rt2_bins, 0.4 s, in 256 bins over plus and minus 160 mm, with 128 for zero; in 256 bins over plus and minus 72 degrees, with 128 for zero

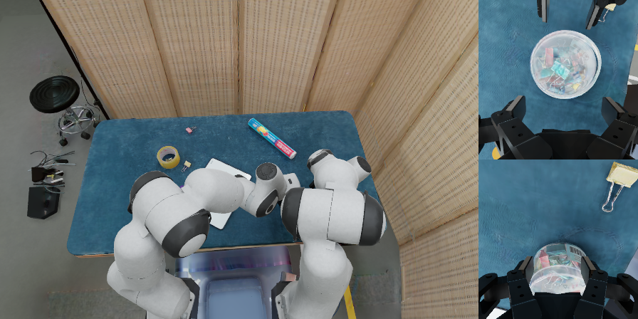R 385 -315 79, -6 37 -93, -99 -15 0, 55. L 357 -193 114, 4 -31 -95, -96 -29 5, 85. Camera -94 -7 1252, 50 1 -87, 3 -100 1

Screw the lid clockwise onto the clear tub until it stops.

0 124 130 111 155 130 122 0 132 103 129 144 137 180 0
